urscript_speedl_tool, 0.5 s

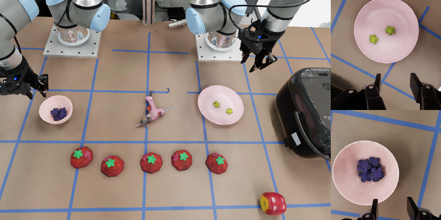R -420 682 430, 0 100 0, -97 0 -23, 43. L 338 566 518, -1 100 0, -53 0 85, 44. Camera 802, 6 87 49, 100 -7 0

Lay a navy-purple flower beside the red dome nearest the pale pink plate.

speedl(in_tool([0.023, -0.021, 0.032, 0.00, 0.03, -0.92]), a=5) # right
rq_move(128) # right
speedl(in_tool([0.000, 0.000, 0.000, 0.00, 0.00, 0.00]), a=5) # left
rq_move(128) # left
